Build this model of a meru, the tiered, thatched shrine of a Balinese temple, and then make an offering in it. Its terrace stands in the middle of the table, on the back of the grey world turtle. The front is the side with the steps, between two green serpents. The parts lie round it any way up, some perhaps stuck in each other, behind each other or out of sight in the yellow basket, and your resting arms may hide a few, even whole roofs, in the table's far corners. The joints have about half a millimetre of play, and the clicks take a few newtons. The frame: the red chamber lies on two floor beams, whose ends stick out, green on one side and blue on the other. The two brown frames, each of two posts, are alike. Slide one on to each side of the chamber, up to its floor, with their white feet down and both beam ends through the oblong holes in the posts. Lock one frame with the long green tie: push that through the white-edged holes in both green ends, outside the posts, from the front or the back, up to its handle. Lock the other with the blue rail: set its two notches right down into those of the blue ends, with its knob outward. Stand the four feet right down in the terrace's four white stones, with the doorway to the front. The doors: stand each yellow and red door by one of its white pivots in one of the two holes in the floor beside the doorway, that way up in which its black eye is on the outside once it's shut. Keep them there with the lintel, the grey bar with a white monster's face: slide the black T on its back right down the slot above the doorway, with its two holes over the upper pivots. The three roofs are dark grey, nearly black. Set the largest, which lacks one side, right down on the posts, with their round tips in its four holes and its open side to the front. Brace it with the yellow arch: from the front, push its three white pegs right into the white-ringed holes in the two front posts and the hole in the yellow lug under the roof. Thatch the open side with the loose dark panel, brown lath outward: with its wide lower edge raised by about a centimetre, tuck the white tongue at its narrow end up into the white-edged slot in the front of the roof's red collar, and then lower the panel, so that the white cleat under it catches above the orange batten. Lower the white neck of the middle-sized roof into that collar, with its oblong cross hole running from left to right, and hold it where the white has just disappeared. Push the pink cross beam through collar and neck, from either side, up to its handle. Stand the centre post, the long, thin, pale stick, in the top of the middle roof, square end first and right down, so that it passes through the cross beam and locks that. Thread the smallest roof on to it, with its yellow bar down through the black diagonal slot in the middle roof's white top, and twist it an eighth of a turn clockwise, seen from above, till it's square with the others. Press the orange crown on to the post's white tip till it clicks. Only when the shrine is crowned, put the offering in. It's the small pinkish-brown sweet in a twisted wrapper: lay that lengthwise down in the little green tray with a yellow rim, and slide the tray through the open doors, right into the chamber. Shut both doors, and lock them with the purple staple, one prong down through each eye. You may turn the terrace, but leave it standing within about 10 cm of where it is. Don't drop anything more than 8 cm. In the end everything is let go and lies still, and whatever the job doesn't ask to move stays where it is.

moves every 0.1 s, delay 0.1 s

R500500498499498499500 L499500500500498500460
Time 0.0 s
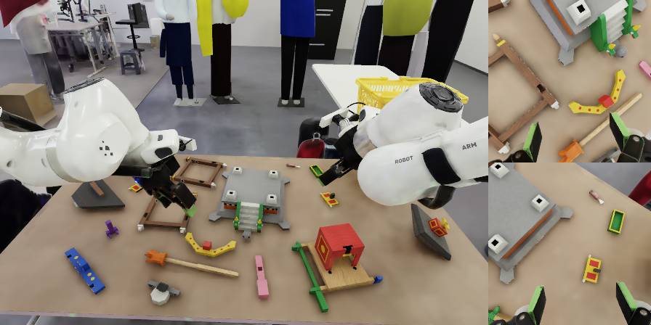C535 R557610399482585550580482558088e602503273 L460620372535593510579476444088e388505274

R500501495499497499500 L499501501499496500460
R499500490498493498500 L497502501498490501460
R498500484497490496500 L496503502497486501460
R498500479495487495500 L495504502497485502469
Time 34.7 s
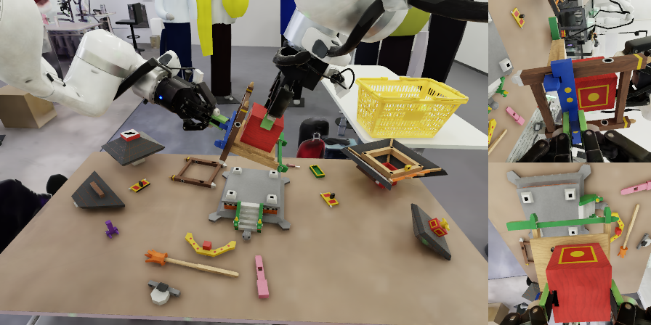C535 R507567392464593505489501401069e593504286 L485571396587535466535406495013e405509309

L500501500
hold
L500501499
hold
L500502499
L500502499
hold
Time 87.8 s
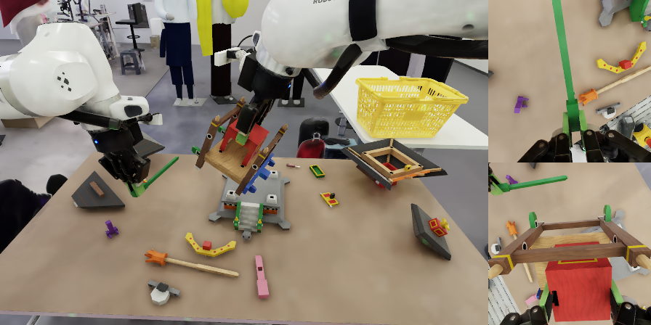C535 R498575390471595514545500590069e592504286 L436599370522597492590477462014e386507265

L508457486494501488490
L509454486493501487490
L509458486493501486490
L508463486494502487490
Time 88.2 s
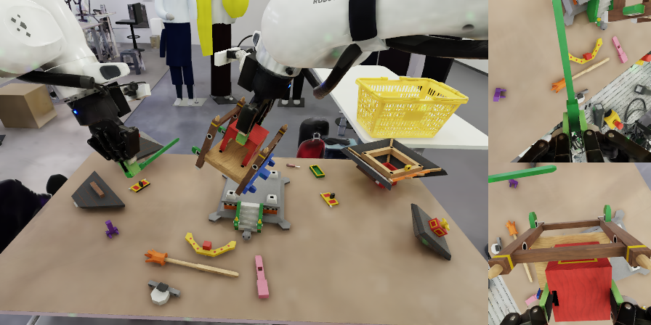C535 R498575390471595514545500590069e592504286 L439581365539591484583458464014e382508261

L509470485494502487490
L510472485493501486490
L510479485493501485490
L510484484493502485490
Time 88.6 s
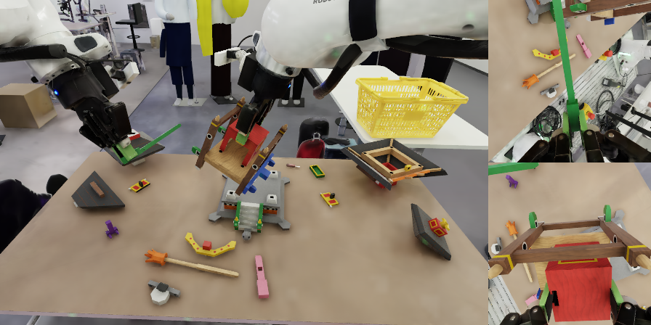C535 R498575390471595514545500590069e592504286 L442570358555580475573440467014e378509259

L510491484493502485490
L509497484493501485490
L509505484493501484490
L510510483493501484490
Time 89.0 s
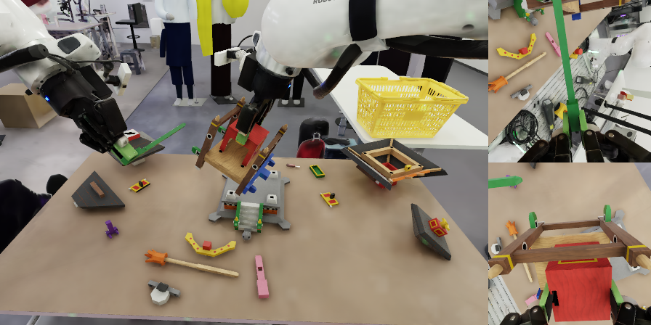C535 R498575390471595514545500590069e592504286 L446568352570564466558423473014e375510259

L510517485494501485490
L509518488495501487490
L506513494497500492490
L504510497498500494490
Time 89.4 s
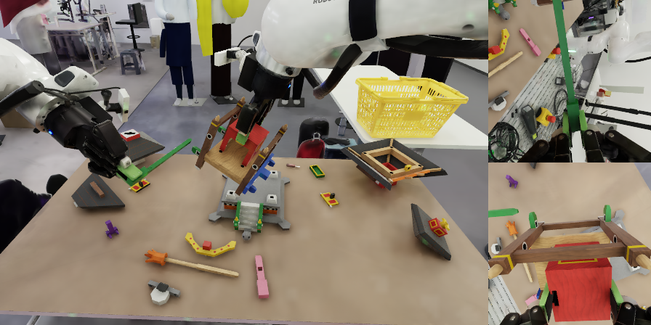C535 R498575390471595514545500590069e592504286 L449575346579548461543412479014e372511260

L504509497498500495490
L504512496497500495490
L503510498498500496490
L503506499499500496490
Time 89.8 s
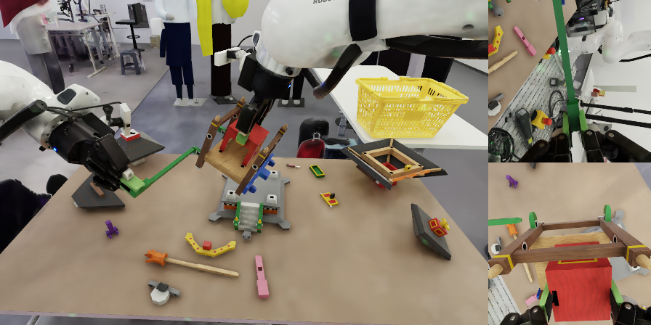C535 R498575390471595514545500590069e592504286 L450579345581542460538409481014e372510262

L503505499499500497490
L503506499
L503505500500500498490
L502506499499500497490
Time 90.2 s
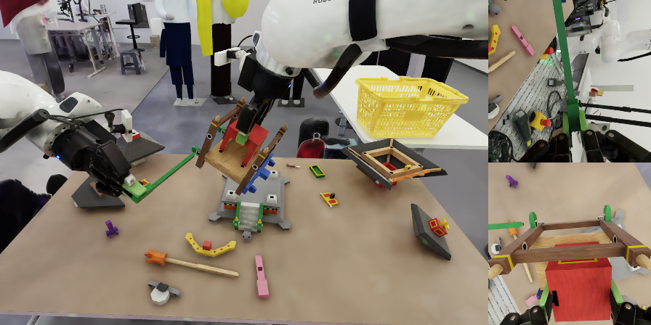C535 R498575390471595514545500590069e592504286 L450582344582540459536408482014e372510263

L501504500
hold
L502498501
L501498501
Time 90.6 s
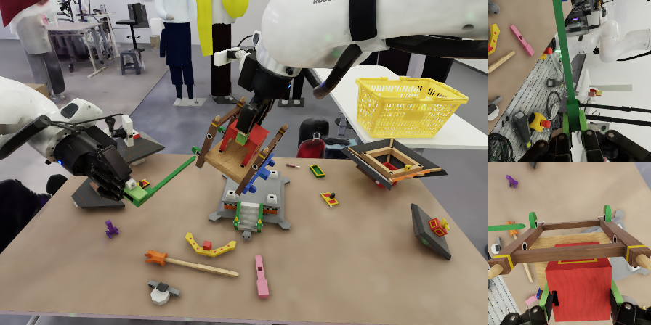C535 R498575390471595514545500590069e592504286 L450583344583538459534408482014e373510264

hold
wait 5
L501501501
L502501502
L503501504501499500490
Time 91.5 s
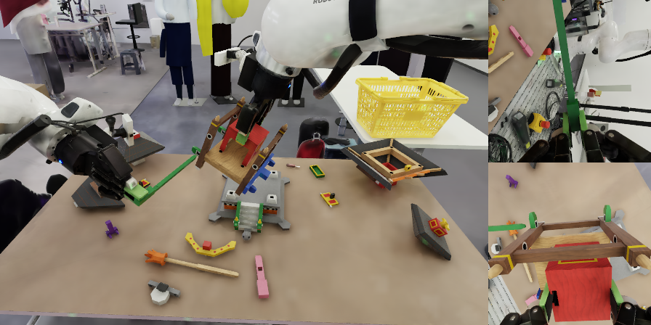C535 R498575390471595514545500590069e592504286 L451583344583538459534407483014e373510265

L503501505
L503501505
L503501504
L503501506
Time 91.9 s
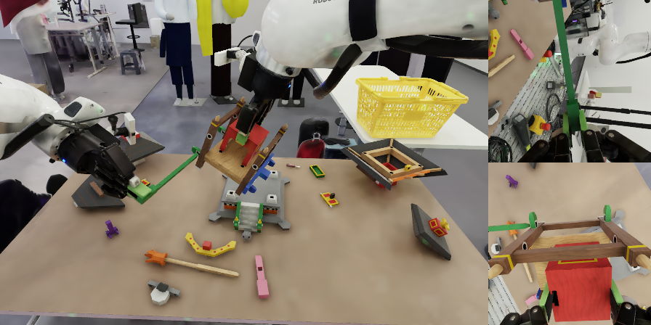C535 R498575390471595514545500590069e592504286 L452583346583538460534408483014e373509266

L503500506
L503500506
L503501506
L503501505
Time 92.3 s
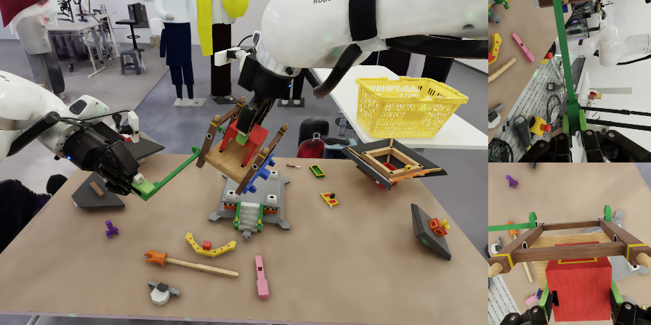C535 R498575390471595514545500589069e592504286 L453583348583538460534408483014e374508268

L502500504
hold
hold
hold
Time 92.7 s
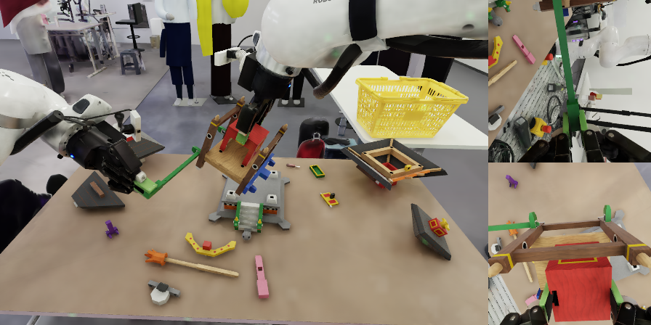C535 R498575390471595514545500590069e592504286 L454583349583538460534408482014e376508271

hold
L503500504
L505500509
L509500516
L510500521
L511500523
L511500524
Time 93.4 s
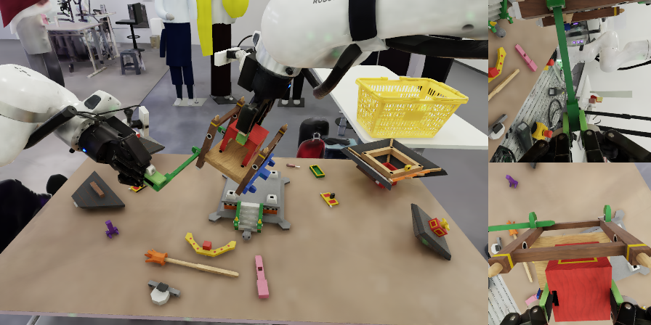C535 R498575390471595514544500590069e592504286 L458583357583538460534408482014e380506278

L511499523
L511499523
L511499522
L510499521
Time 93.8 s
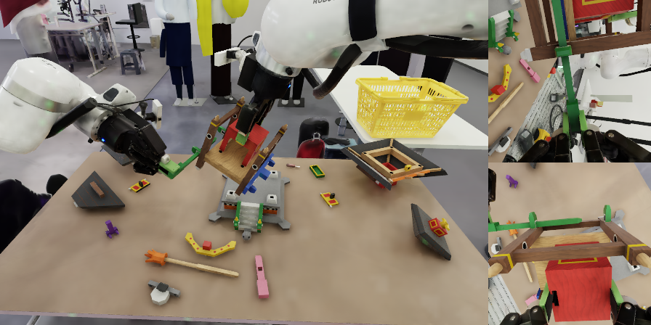C535 R498575390471595514545500590069e592504286 L462583366583539460534408482014e386505287

L505499512
L503500508
L503499508
L505500509
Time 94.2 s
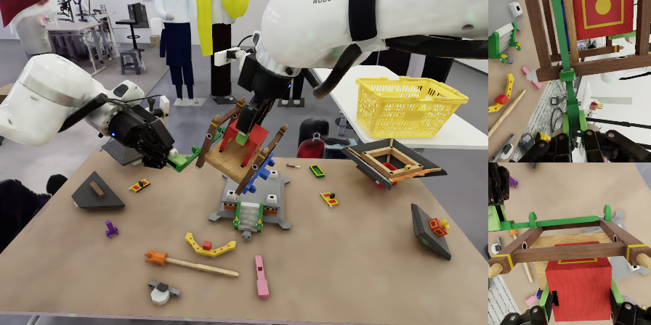C535 R498575390471595514545500590069e592504286 L464583371583538460534408482014e390505292

L504500508
L502500505
L502499506
L503499507
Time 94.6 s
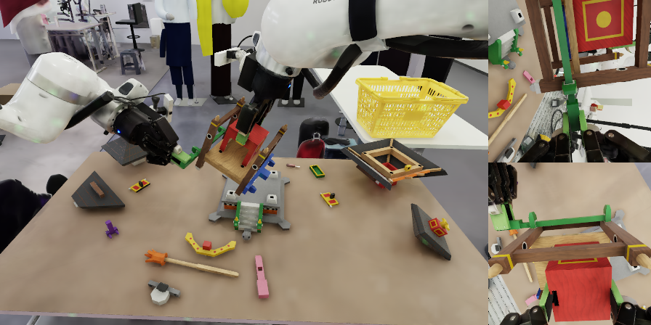C535 R498575390471595514545500590069e592504286 L466583374583538460534408482014e393505295

L504500507
L503500506
L503499506
L502499505
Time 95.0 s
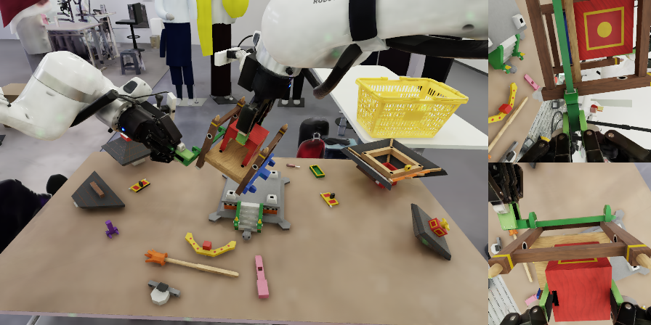C535 R498575390471595514545500590069e592504286 L467583377583539460534408482014e394506297

L502499504
L501500502
hold
hold
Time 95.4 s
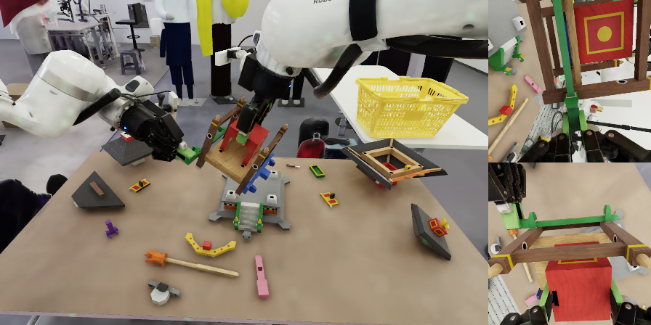C535 R498575390471595514545500589069e592504286 L468583377583538460534408482014e395506298

hold
L500500501500500500514
L500500501500500501512
L500500501500500501512
L500500499500500500505
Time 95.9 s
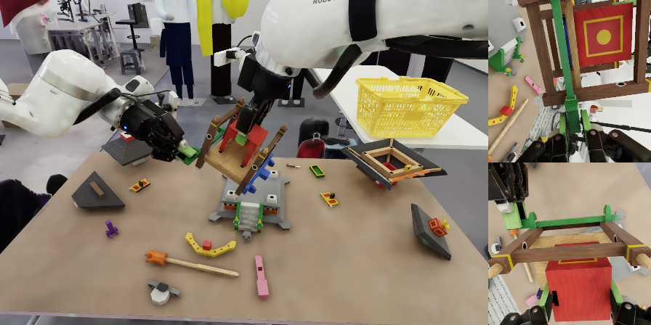C535 R498575389471595514544500590069e592504286 L468583378583539460534408482023e396506298

R502500502
hold
hold
hold
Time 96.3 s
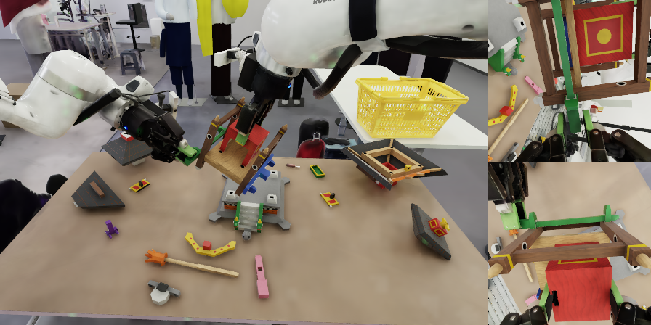C535 R498575390471595514545500590069e592504286 L468583378583538460534408482026e395506298

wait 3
L497499501
L494498503
L489495505
L488494505
L489495505
L492497504
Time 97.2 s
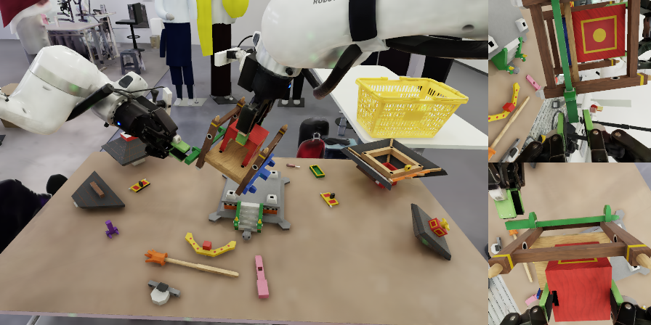C535 R498575390471595514545500590069e592504286 L464581379583538460534408482026e395506298

L495498503
L494498503
L494498503
L493497503
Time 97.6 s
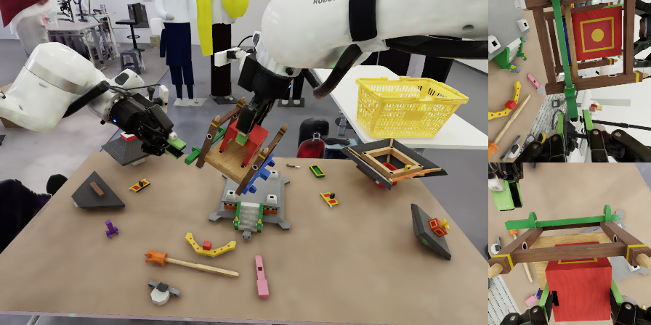C535 R498575390471595514545500590069e592504286 L461580381583539460534408482026e395506299

L494497503
L496499502
L498500501
hold
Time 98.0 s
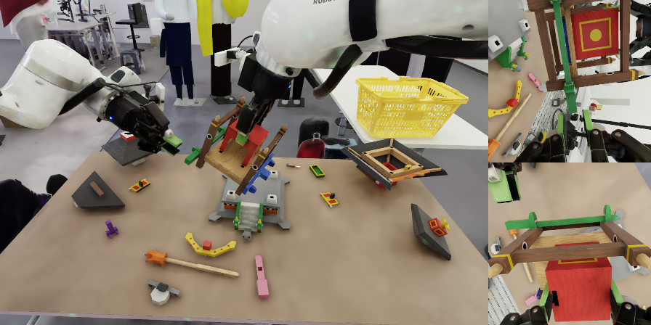C535 R498575390471595514545500590069e592504286 L459579381583539460534408482026e395506299

hold
hold
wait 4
R501502504500499499490 L498503502499498502500
R502505507499497497490 L496505504499497503500
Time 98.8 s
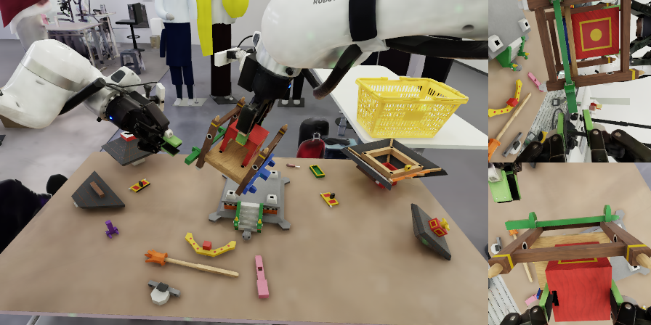C535 R498575390471595514544500590069e591505288 L459579381583539460535408483026e395506300

R504512515498494493490 L491512509497493507500
R505515520497493491490 L487516512496490510500
R506517525496492489490 L484518514496489511500
R507517526496490488490 L485517513495489511500
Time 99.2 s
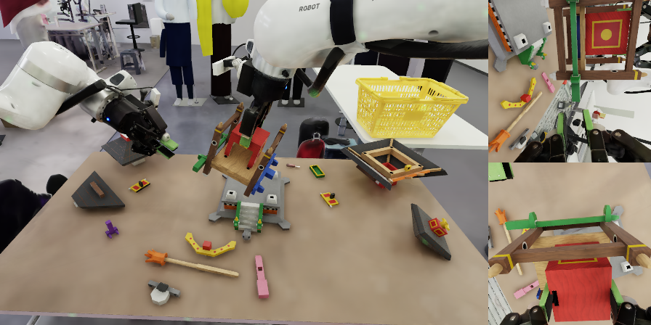C535 R501582397481598508534499594069e587507297 L454585386582548468548413493026e394506299

R507518527496490487490 L484519515495488512500
R508520529496490487490 L484521516495487513500
R505511517498494492490 L491512508497492508500
R503509515498495493490 L491511508497493508500
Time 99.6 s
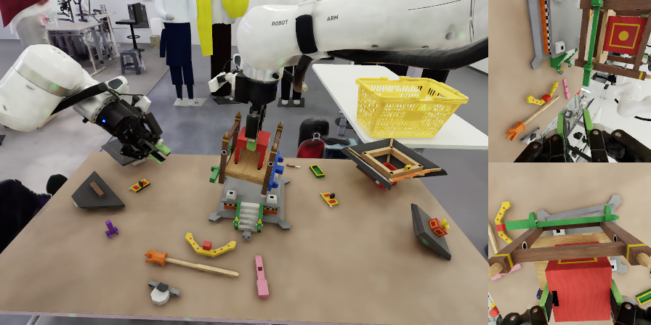C535 R503590407496600502522499598069e581514311 L448593392578558477561421507026e394506298

R506510515498492492490 L486516512495489511500
R506513517497494492490 L481522517495487513500
R502509515498497495490 L484521515495488513500
R502499503500499497490 L485520516495488513500
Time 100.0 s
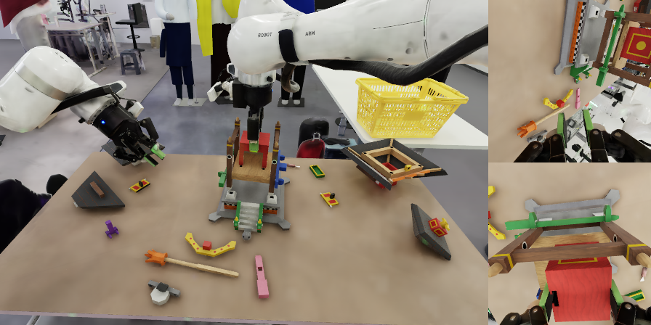C535 R505595413504600499513501599069e577519318 L441600398570570484571434524026e394506299

R501496499 L485518515495488512500
L483519515495488512500
R502501501 L482521516495488513500
L484521517495488514500
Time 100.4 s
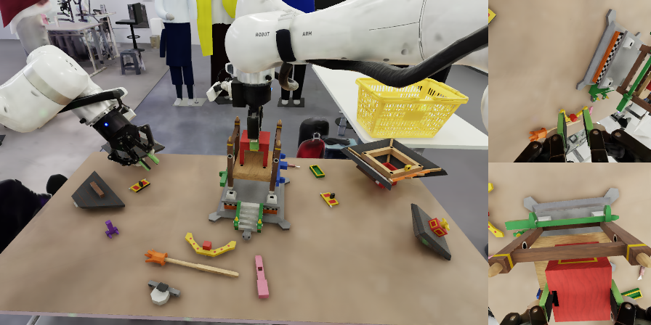C535 R505594412505600499513500599069e576520318 L435607404560579489576448539026e396507301

L483521517495487513500
L482520517495487513500
L482520516495487513500
L483520516494488513500
